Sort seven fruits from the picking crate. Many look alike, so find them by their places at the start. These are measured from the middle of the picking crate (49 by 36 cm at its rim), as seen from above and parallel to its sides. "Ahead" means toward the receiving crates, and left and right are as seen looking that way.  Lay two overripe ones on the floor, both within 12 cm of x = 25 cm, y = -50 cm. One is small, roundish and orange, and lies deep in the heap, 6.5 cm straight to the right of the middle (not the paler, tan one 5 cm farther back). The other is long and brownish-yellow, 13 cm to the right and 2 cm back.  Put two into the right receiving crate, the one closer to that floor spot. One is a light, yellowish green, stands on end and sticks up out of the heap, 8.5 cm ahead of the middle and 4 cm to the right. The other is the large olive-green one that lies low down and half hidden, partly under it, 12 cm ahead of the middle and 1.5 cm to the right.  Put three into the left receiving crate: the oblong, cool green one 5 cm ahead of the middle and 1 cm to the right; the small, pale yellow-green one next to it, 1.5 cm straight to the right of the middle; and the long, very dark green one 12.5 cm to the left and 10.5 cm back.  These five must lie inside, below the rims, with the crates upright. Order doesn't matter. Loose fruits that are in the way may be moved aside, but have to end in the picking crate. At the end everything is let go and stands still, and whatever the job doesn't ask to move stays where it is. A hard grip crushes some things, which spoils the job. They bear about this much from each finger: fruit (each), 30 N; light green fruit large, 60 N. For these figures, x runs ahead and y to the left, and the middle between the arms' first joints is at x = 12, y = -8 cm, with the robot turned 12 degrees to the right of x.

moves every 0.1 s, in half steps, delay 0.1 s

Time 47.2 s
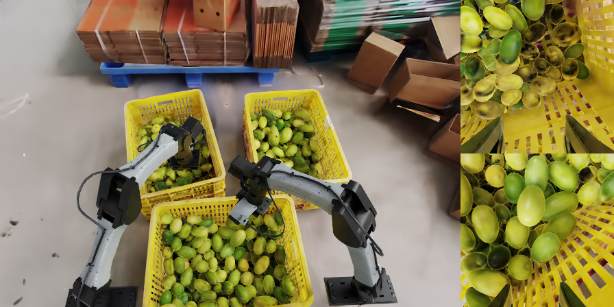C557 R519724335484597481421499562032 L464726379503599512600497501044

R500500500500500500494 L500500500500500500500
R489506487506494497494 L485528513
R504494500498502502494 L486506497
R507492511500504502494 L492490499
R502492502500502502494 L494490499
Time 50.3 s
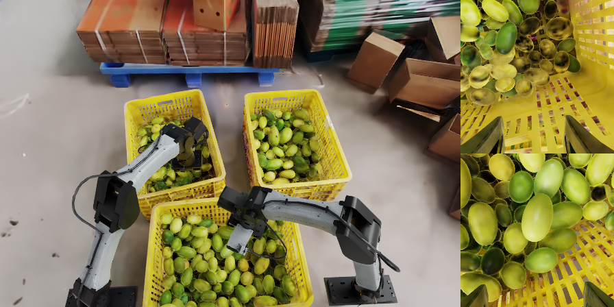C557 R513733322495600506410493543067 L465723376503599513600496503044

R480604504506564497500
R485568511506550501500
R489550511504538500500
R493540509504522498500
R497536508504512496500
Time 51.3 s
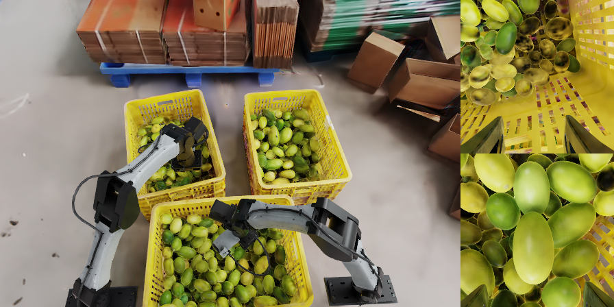C557 R510748322499600507430494571067 L465723376503599513600496503044

R502514504
R500504504
hold
hold
hold
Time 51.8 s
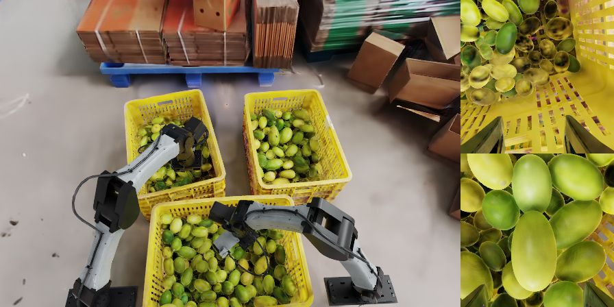C557 R510750323500600509431493572067 L465723376503599513600496503044

hold
R500512498
R502522500
R502544502
R502562504
R501566506
R499560508
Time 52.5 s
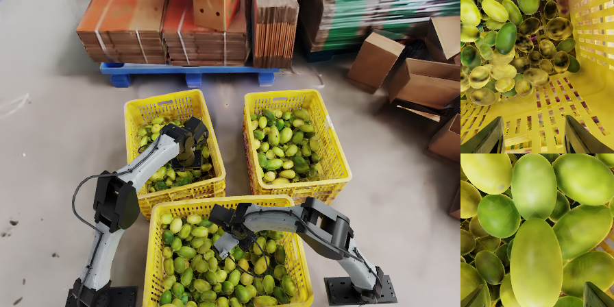C557 R510757323501600508431495572067 L465723376503599513600496503044

R497540510
R495524510
R495512510502500504495
R499506508500500502495
R503504506500500500494
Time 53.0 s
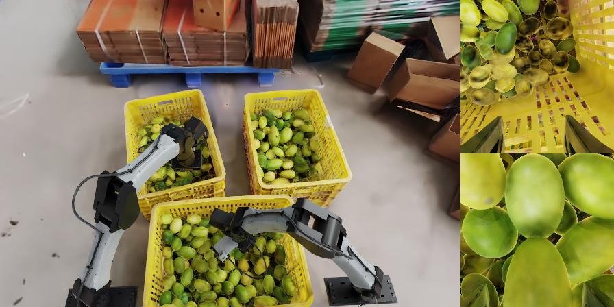C557 R510763323500600509431494572064 L465723376503599513600496503044

R506504504500500498494
R506504504500500498494
R506504504500500498494
R504504504500500500494
R502502502500498500494
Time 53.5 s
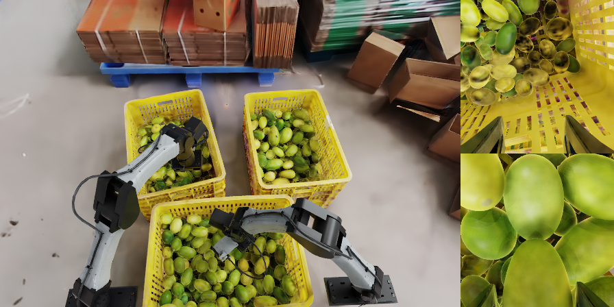C557 R510764323500600509431494572054 L465723376503599513600496503044

R502490502500498500494
R500478502500498500494
R498458502500500500494
R496436502500500500494
R494394501504492502494
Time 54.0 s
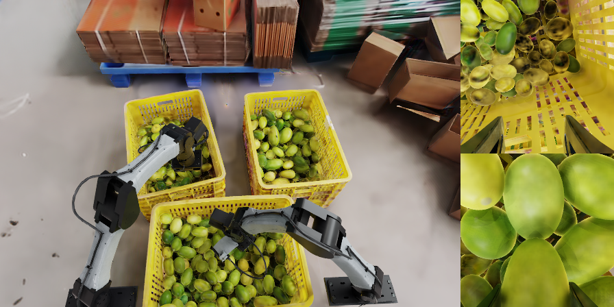C557 R510764323501600509430494571044 L465723376503599513600496503044

R490354503510482505494
R501316514505478514495
R512298525498478522495
R539304531484488527507
R563320539471498530500
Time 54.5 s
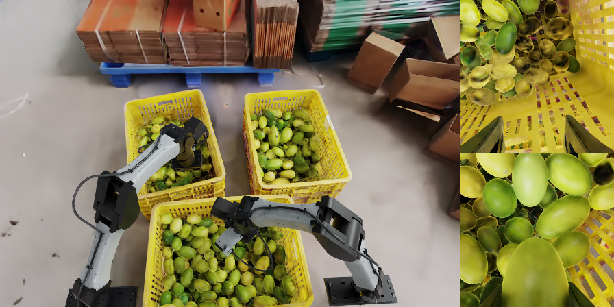C557 R511741325496599510425490565042 L465723376503599513600496503044

R576342547461514537500 L504492496502494498500
R580354545456524540500 L506482495504488496500
R576374555454536544500 L518456471508482499500
R569388562456544546500 L530428450514478499500
R568414576462550545500 L548416410516484503500
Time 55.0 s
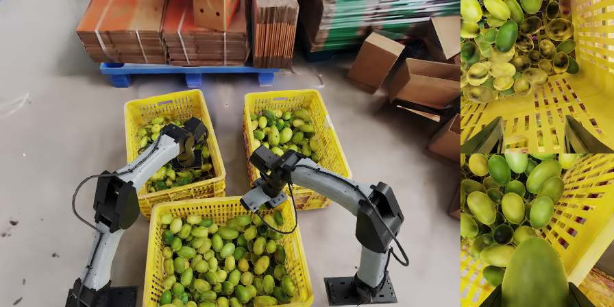C557 R529717343476597492442492581042 L466723375503599513599496510044

R567430586466554541500 L562410379516494505500
R566456596471552534500 L564432361511502507500
R563478604476552528500 L555460354505506510500
R566510600480546518500 L542496357501508514500
R568524598487540513500 L540516361501510516500
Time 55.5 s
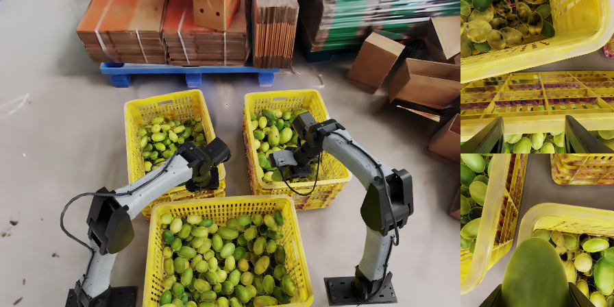C557 R548712366457590491478499598042 L481713351501598518600498506044

R569542590498526502500 L539540373501512516500
R571554588506516495500 L542556383503514514500
R571574580515504483500 L543572397505514510500
R578588579522494474500 L544586407505514508500
R580600573527486466500 L545604414501510506500
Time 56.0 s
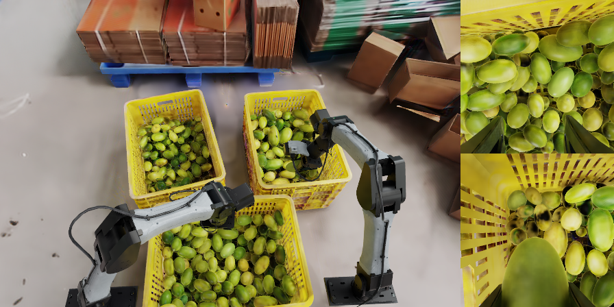C557 R565728382461592494494504600042 L491725324494599514600507493044

R582608569529482462500 L545620416498508504500
R577618557529480460500 L541624423492502499500
R572624548530478458500 L540620427487496493500
R555610541531478465500 L533606443483490489500
R537592541533478469500 L526594456481486488500
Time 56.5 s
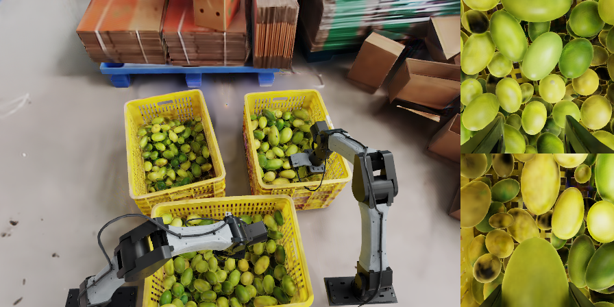C557 R580753389484599502484495599042 L500748309492599509599509488044

R521558540530482476500 L514568471485488491500
R509534541527484484500 L508550481489490493500
R499510536521490492500 L499528484492494495500
R494498528514492495500 L495516486
R491494517508494499500 L491510489
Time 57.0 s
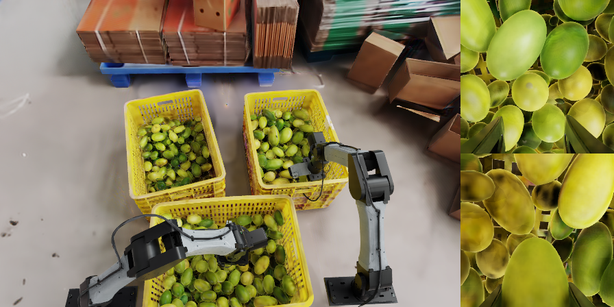C557 R586765392496599512475487596042 L504759305498600501600502494044

R489494511506496499500 L487508489
R487494507 L485508491
R487494507 L487506491
R490494503 L493502493
R494496503 L496500496
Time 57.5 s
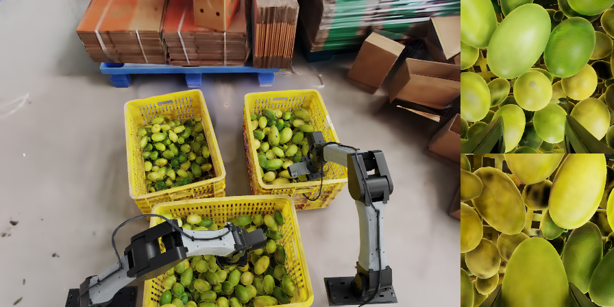C557 R584765394496599515473484595042 L502760304497600500600503495044

R498496504
R500496502
R500496502
R500496502
R500496502
R500496502
R500496502
R500496502
R500496502
R500496502
hold
hold
R500496502
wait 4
R500504502 L500508500
R500510504 L502516500502500502500
R502522504 L502538500
R501534506502498500500 L504560498
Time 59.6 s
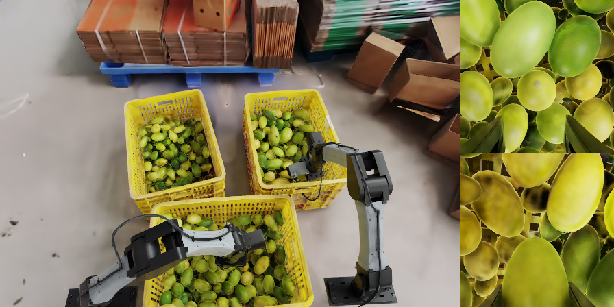C557 R584765394496599516473484595042 L502760304497600500600503495044

R502542504 L502572498
R502548500 L500574498
R502544496 L502558500
R503538494 L506542501
R502530496 L506530501
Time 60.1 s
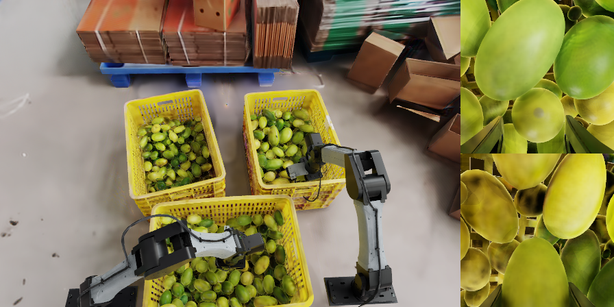C557 R584768395496598517472482594042 L501769304496600500600504495044

R503526494 L502524500
R503526492498500500514 L500524498502502502495
R503526492 L498524498502502504495
R503526490 L496524498502502504494
R505528486494500499496 L498522498502502504494
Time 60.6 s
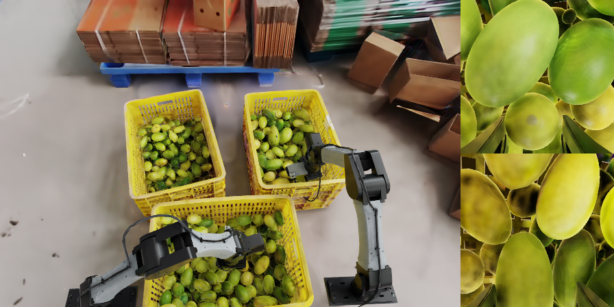C557 R584769397496598519472480594055 L502770304497600500600503495039

R505524484494500499504 L500516500502502502494
R503514488 L500508502502502502494
R503488494 L500494504502500502494
R502468498 L502482504502500502494
R502436496496500500500 L503458508502500500507
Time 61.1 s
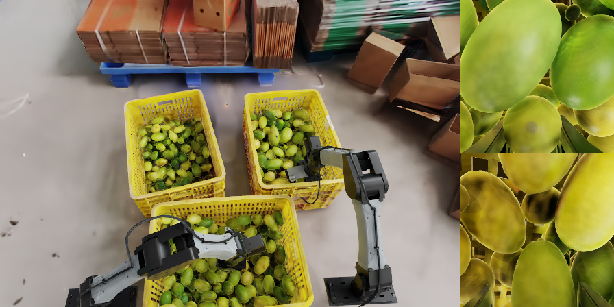C557 R584772394496599516472483595058 L502772303496600500600504495034

R504406494494500499500 L505434510
R493358491478494498500 L506390519504516502500
R483324492466488495500 L508348527508532501500
R459302484471470487500 L494312548512546503500
R442312449471454482500 L471296562515556507500
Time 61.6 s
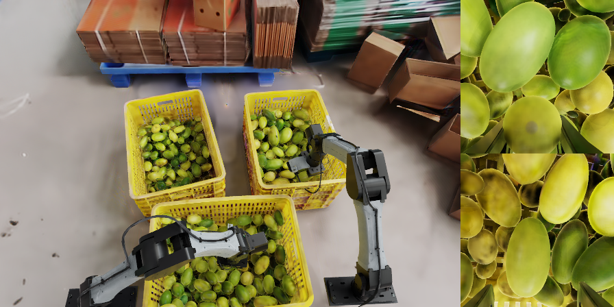C557 R583755398497599510469490594058 L503762305492600502599508487034

R434348400471438467500 L437306577513554515500
R433352394479430460500 L408324589510550521500
R440350399494426455500 L393338597506542523500
R447344411506426456500 L389344597504540520500
R447356397511434465500 L389348599507536517500
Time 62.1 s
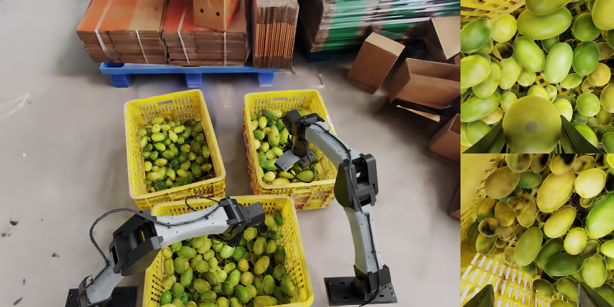C557 R566731386513599502433507574058 L494732320488599511591515462034

R446376381511444471500 L387352601507534515500
R444410359503462486500 L384372611511532515500
R440430354502476500500 L383390621513530515500
R441454348499492514500 L383422629513528517500
R437466348496502526500 L386442635515524517500
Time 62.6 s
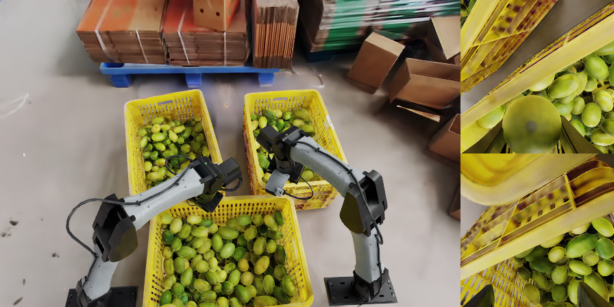C557 R551715361522597512413514548058 L475713343481597516583525450034

R430488352493512532500 L392472639513520515500
R424506353489516533500 L396502640511518515500
R430536358484520527500 L406542637505512508500
R435558362482522521500 L414564633502510502500
R445578373483524515500 L425578630501506492500
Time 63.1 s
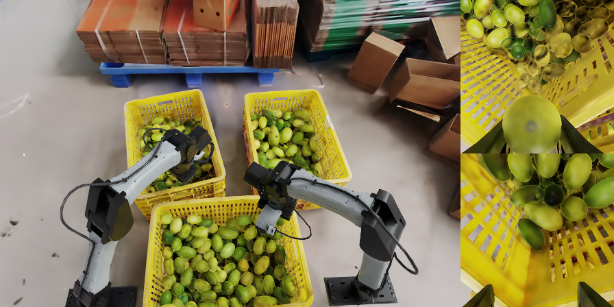C557 R538722328513599502412510547058 L451717371472594519577534446034

R448586379485526511500 L433584627504504482500
R453596394489528511500 L440592619504502474500
R456610404491530509500 L448598614507502468500
R468610429493532507500 L459604609509506463500
R470598451497532508500 L467606604510508459500
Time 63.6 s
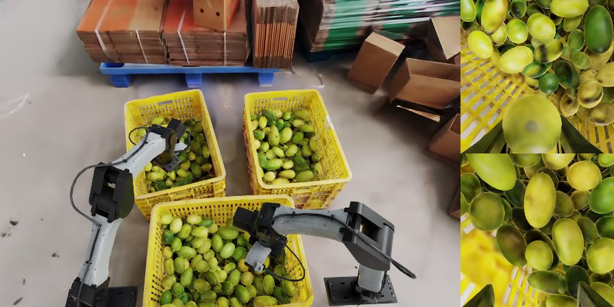C557 R534741307513599494417514554058 L435739388477597513581526448034

R470566475501528512500 L485594585510510457500
R473544488503524512500 L498582570510512459500
R476518494501518510500 L514550551511512465500
R482504494499512508500 L523524542511512469500
R489498493497508506500 L523496536512510477500
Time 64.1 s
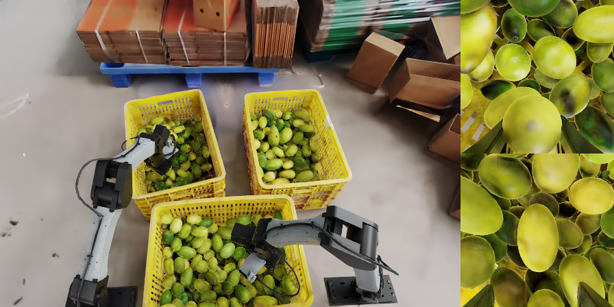C557 R532754303510599494424512564058 L429762396494599509584510446034

R493496491496504504500 L517482534512508481500
R497496490 L511478531511504485500
R497496490 L510478529511504487500
R499494492 L506480527511502489500
R499496494 L504480524509502489500
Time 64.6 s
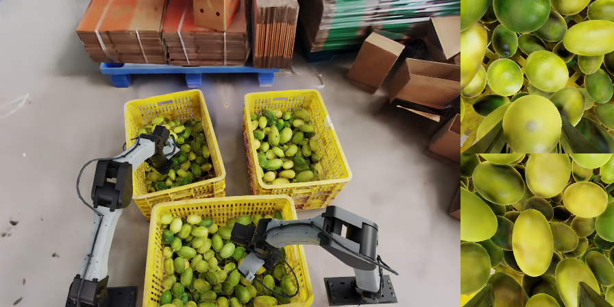C557 R531754303508599493425511565058 L431763398500599511583507444034

R500496496 L502482520509502491500
R500496496 L501482516506500495500
R500496498 L501484512
R502496500 L503486506
R502496500 L504486504
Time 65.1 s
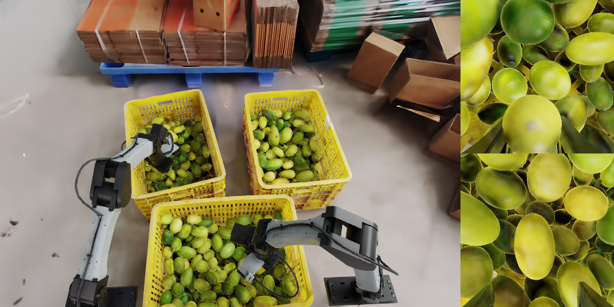C557 R531754302508599492425511565058 L431763400504599513583505444034

R502496500 L502488502
R500496502 L502488502
R500496502 L502490502
R498496502 L502490502
R498496502 L502490502
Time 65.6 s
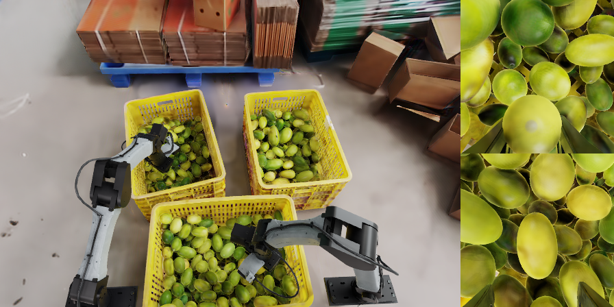C557 R531754302509599492425512565058 L431762400504599514583505444034

R498496502 L502490502
R498496502 L502490502
R498496502 L500494500
R498496502
hold
L500504496
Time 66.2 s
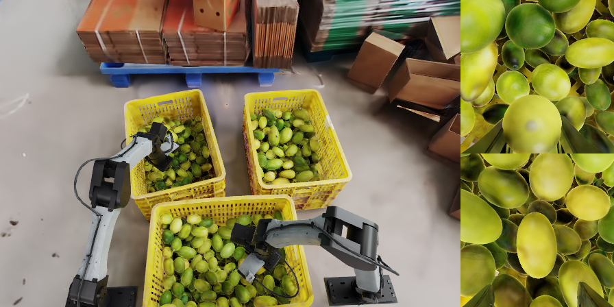C557 R531754302508599492425511565058 L431761401504599515583505444034

L498504498
L498504498
L498504498
R500508502 L500510498
R500514500 L498516500
R500532500 L498530500
R502552498 L498542502
R504568496 L500548502500500500500
R508578495 L500556498
R506570495 L499560494
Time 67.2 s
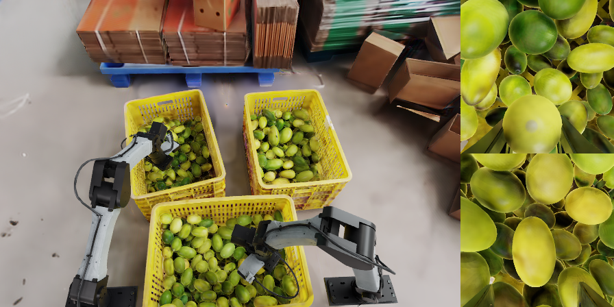C557 R531759302508599492425511565058 L431760403505598518583506444034

R503560494 L497564488494502501500
R500548496 L496564482492500501500
R500542496 L496564480490500503500
R504534496500500496495 L496560480490502503514
R506528495500500496495 L496556482492502503500
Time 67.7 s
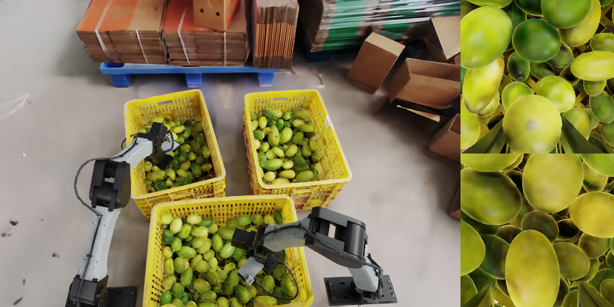C557 R531764302507600493425510565058 L431761403505598520583507444036

R506526495500500496494 L496554482492500501500
R506524497500502496494 L496554482492500501496
R508524497500502496494 L496550480490500501504
R508520497500500496494 L497536484492500501500
R506512499500500496494 L499500490
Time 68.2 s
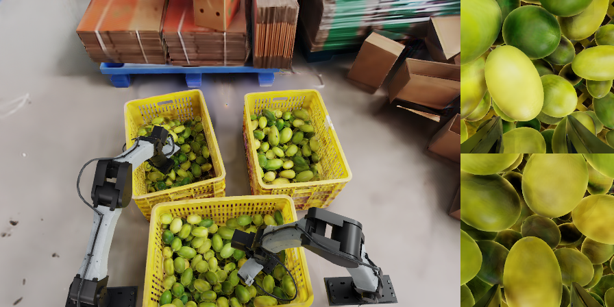C557 R531767301508599492425511566047 L431767402504599517583506444048

R502504500500500498494 L498468496
R502490502500500500494 L498436496502504502500
R502476500500500498494 L497406494504506504500
R504452500500500498494 L503372490505520512508
R504428500500500498494 L507348487508532521508
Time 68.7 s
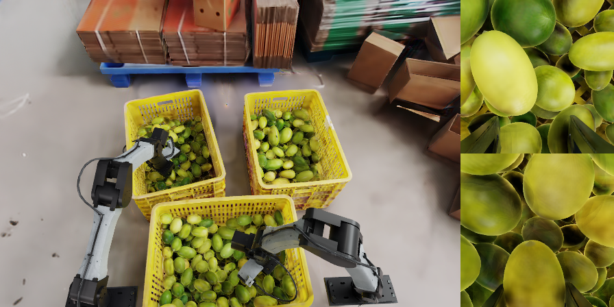C557 R531767301508599493425511566040 L430767399503599514582505442052

R504382500500488500495 L531326468504534496513
R498348504503478506507 L551318444498530472509
R503322510505464514500 L563324423489522443513
R519312516507454517500 L574336410482518424509
R544314520508450519500 L583350399479520416505
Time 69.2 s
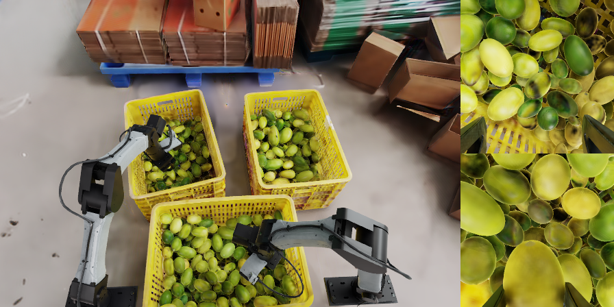C557 R531746302503600495419505559039 L437740393515598513571499429072

R560320527510452519500 L590358387479524412500
R587334538510464521500 L599370378494544427500
R603346541508474523500 L605376376509560441500
R631388539496502520500 L598392388530570458500
R648428533483524517500 L597410396541578469500
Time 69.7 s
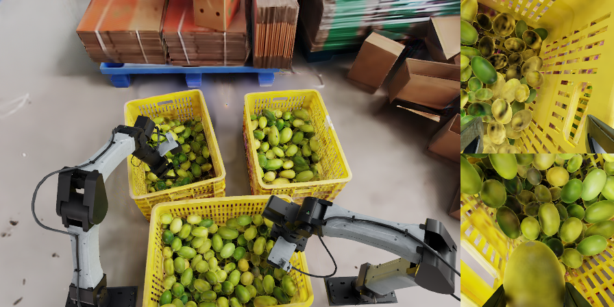C557 R543714310487599503411487543039 L450722373552585498549468419074

R647482521471544508500 L584430405550580480500
R636518508465554505500 L573440420555578485500
R608550501463560505500 L562450427559576489500
R590564502465564505500 L558454433561576491500
R575582510471568506500 L554462436563576495500
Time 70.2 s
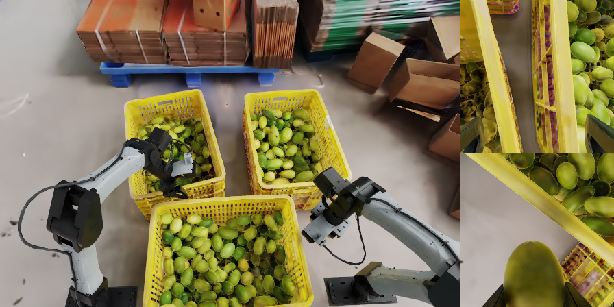C557 R572715317485599493435496576039 L466716353556582490501488401074

R562596521475572506500 L551468442564574497500
R558616529484574505500 L549478442564574499500
R555628539492574501500 L549482444562574499500
R550638546505566492500 L553494442560574501500
R547642556513558485500 L557504441560574503500
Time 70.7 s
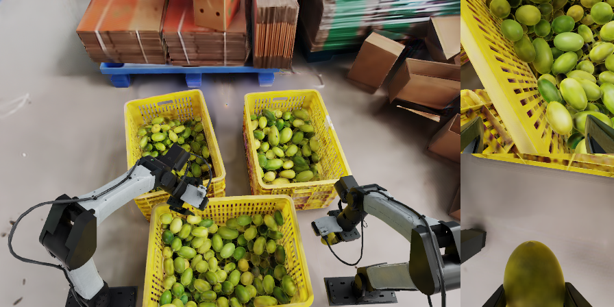C557 R589739317483596480479517596039 L476717339550586491454518413074

R545646562524548476500 L564534433549568512500
R545646566531542470500 L572558432539560519500
R537630565535534471500 L573590440524538528500
R528610569538528473500 L565622445511518537500
R516574568538520481500 L555634463507496541500
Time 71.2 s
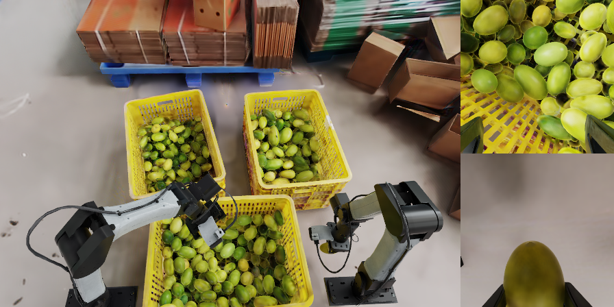C557 R596769317494598483508517598039 L490731322534593491420524445074

R507550561533514487500 L554624477509480537500
R504522552527510494500 L547600496514470529500
R503508538518506498500 L536586505516466525500
R502500524512504499500 L523554512513470517500
R503498514506502499500 L517532515511474511500
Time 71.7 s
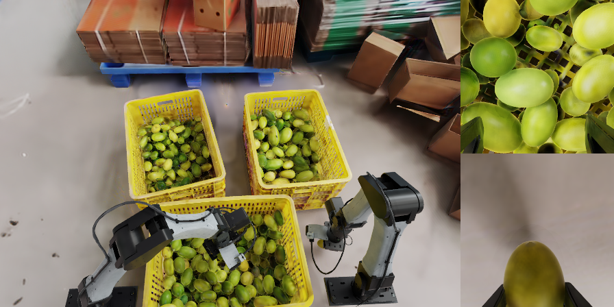C557 R598778324500600497515503599039 L497759315509599496419505442074

R501498506 L513506515508482503500
R502498504 L515492511506486499500
R502498504 L513486507504492498500
R502498504 L514486505502494498500
L514486503
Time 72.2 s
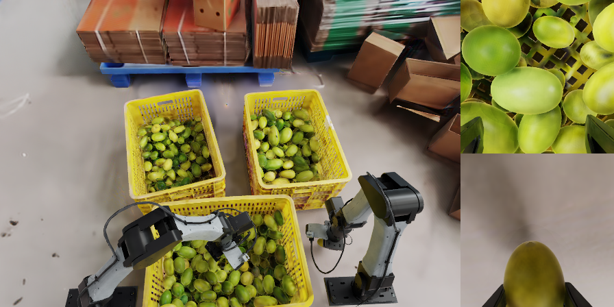C557 R598778325501600499516501599039 L498763316505600500424504436074

L512488501
L506490499
L498494496
L496496496
L498496498
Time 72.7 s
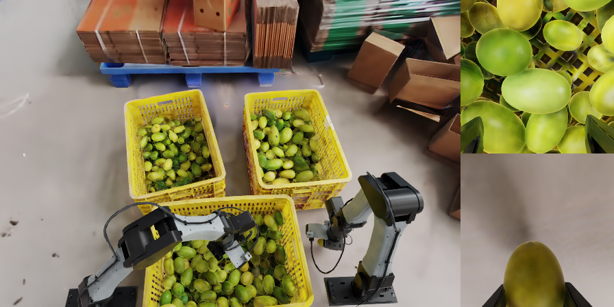C557 R598778325501600499516501599039 L500761317506600501425506434074

hold
hold
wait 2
R498506502 L502510500
R498512502 L504520500500500496500
R500526502 L506544501
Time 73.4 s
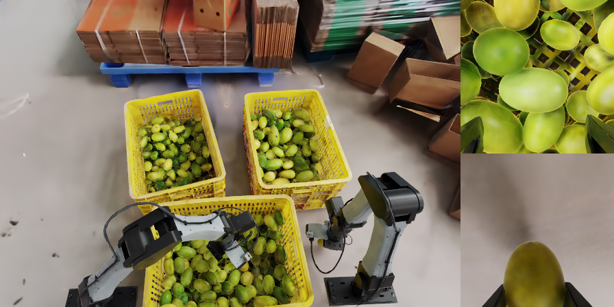C557 R598778325501600499516501599039 L499761316506600501425505434074

R500540500 L506566501
R500542498 L502578498
R500536502 L500572496
R499526506 L504550498
R499520506 L506534499
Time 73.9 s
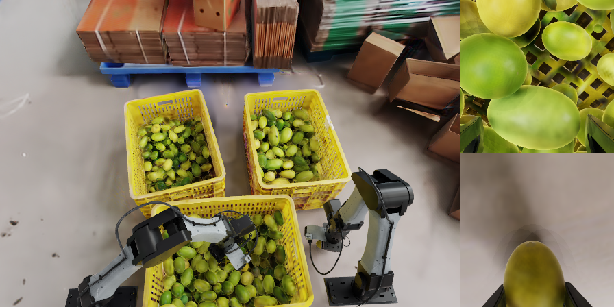C557 R598783325501600498516502599039 L500771317506600501425505434074

R500514502 L506522501
R500512498 L502518498
R500510496500500500514 L500516498500500498495
R501510494 L498514498500500498495
R501510492 L498514496500500498494
